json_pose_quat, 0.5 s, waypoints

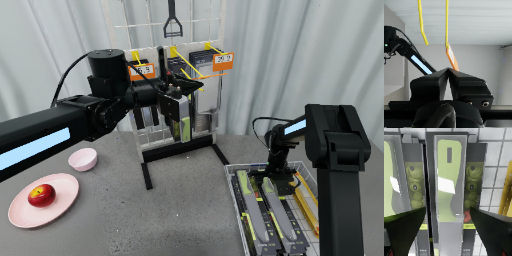R 400 -311 62, -6 0 -100, 0 -100 0, 67. L 358 -32 517, 31 -95 -2, 2 -1 100, 0. Camera -57 3 709, 80 -4 -60, -6 -100 -1
{"right": {"position": [0.400, -0.311, 0.062], "rotation": [0.002, 1.000, 0.000, -0.030], "gripper": 0.067}, "left": {"position": [0.358, -0.032, 0.517], "rotation": [0.693, 0.704, 0.117, 0.103], "gripper": 0.000}}

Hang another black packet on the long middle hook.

{"right": {"position": [0.400, -0.311, 0.061], "gripper": 0.027}, "left": {"position": [0.359, -0.032, 0.517]}}
